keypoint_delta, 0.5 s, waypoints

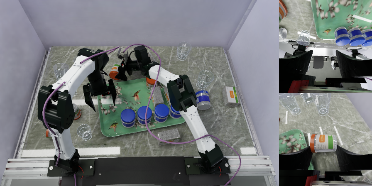R -105 924 700, -91 36 20, 22 3 97, 77. L -148 812 422, 12 96 -23, 95 -5 30, 85. Camera 962, 2 86 51, 100 -2 0

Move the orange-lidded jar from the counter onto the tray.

R499502502509499540490496460 L431495515448509435446497583
